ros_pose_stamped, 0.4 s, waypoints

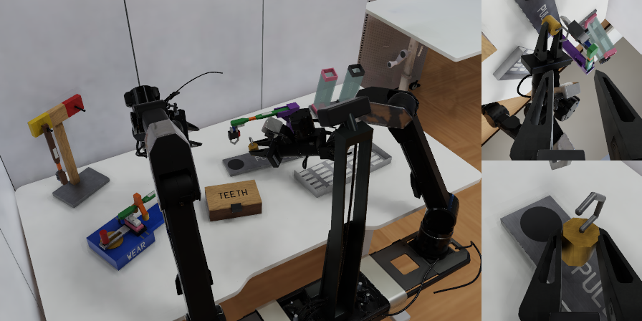R 419 -30 67, 75 56 -35, 65 -71 26, 28. L 401 151 187, 30 -75 -59, 73 -23 65, 35. Camera -504 504 922, 68 -36 -65, -48 -88 -1
right_pose: {position: {x: 0.4188, y: -0.0301, z: 0.0670}, orientation: {x: -0.735, y: -0.365, z: -0.562, w: 0.101}}
right_gripper: {position: 0.0281}
left_pose: {position: {x: 0.4011, y: 0.1506, z: 0.1875}, orientation: {x: 0.782, y: 0.432, z: -0.057, w: 0.447}}
left_gripper: {position: 0.0352}

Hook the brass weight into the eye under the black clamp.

right_pose: {position: {x: 0.4479, y: -0.0014, z: 0.0691}, orientation: {x: -0.706, y: -0.331, z: -0.615, w: 0.117}}
right_gripper: {position: 0.0154}
left_gripper: {position: 0.0365}
